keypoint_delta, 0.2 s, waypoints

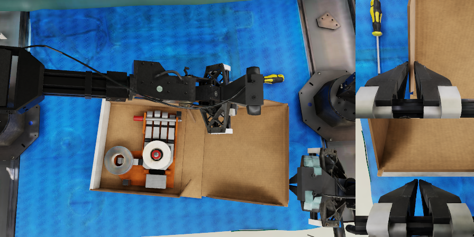R 261 644 -18, -41 91 4, 8 0 100, 0. L 137 653 173, 59 80 9, 1 10 -99, 2. Camera 771, 0 98 21, 100 0 0

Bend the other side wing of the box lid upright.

R499500502496498501496498501 L499501499502497506502498497
